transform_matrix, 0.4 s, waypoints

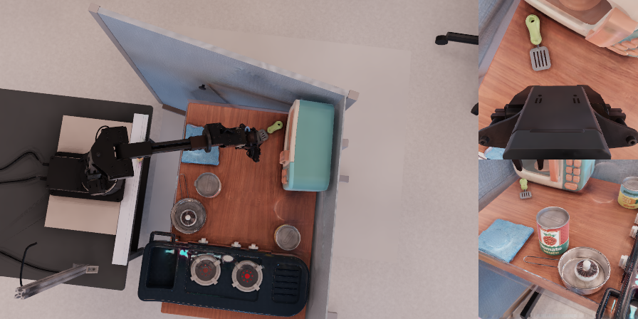R 390 115 120, 21 8 -97, 46 -89 2, 38. Camera 371 -47 1155, -1 12 -99, 99 10 0
matrix: 0.862 0.462 0.208 0.390 0.455 -0.887 0.082 0.115 0.222 0.024 -0.975 0.120; gripper: 0.038

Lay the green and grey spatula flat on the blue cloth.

matrix: 0.844 0.477 0.247 0.441 0.467 -0.878 0.099 0.184 0.264 0.032 -0.964 0.052
